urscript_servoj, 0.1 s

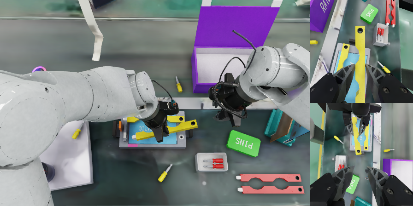R joints 39 -24 -29 -115 37 40 75, 344 -188 207, 0 26 -97, 100 2 0, 34. L joints 128 92 -117 -111 -121 9 -29, 315 -41 105, -9 -38 -92, -98 -15 16, 24. Camera 96 -2 859, 38 0 -92, 1 -100 1
servoj([0.6809, -0.4104, -0.5126, -2.0121, 0.6444, 0.7010, 1.3134]) # right
rq_move(145) # right
servoj([2.2269, 1.6023, -2.0342, -1.9320, -2.1197, 0.1634, -0.5017]) # left
rq_move(179) # left

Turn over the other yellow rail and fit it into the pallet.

servoj([0.6809, -0.4124, -0.5133, -2.0115, 0.6444, 0.7025, 1.3134]) # right
rq_move(146) # right
servoj([2.2165, 1.7760, -2.0945, -1.9314, -2.0839, 0.2161, -0.3883]) # left
rq_move(218) # left
